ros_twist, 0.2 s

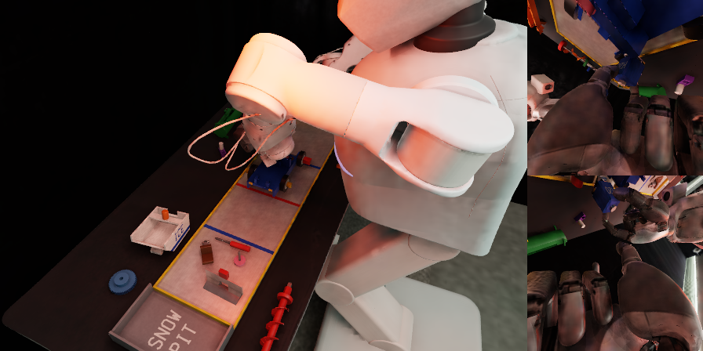R 428 -229 178, 39 66 -65, -87 48 -3, 50, tips -59 -63 199, -56 -124 200, -28 -77 96, -8 -81 90, 9 -89 81. L 418 -141 93, -5 -51 -86, 100 -6 -2, 32, tips -54 73 196, -52 114 196, -29 79 95, -10 81 92, 9 87 82. Camera 94 682 765, 27 -68 -68, -93 -36 0

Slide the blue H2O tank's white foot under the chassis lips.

right_twist: {linear: {x: 0.000, y: 0.000, z: 0.000}, angular: {x: 0.00, y: 0.00, z: 0.00}}
right_gripper: {position: 0.052}
right_thumb: {thumb_x: 0.000, thumb_y: 0.000, thumb_z: 0.000}
right_index: {index_x: 0.000, index_y: 0.000, index_z: 0.000}
right_middle: {middle_x: 0.000, middle_y: 0.000, middle_z: 0.000}
right_ring: {ring_x: 0.000, ring_y: 0.000, ring_z: 0.000}
right_little: {little_x: 0.000, little_y: 0.000, little_z: 0.000}
left_twist: {linear: {x: -0.003, y: 0.011, z: -0.005}, angular: {x: 0.06, y: -0.06, z: -0.09}}
left_gripper: {position: 0.000}
left_thumb: {thumb_x: 0.000, thumb_y: 0.000, thumb_z: 0.000}
left_index: {index_x: 0.000, index_y: 0.000, index_z: 0.000}
left_middle: {middle_x: 0.000, middle_y: 0.000, middle_z: 0.000}
left_ring: {ring_x: 0.000, ring_y: 0.000, ring_z: 0.000}
left_little: {little_x: 0.000, little_y: 0.000, little_z: 0.000}
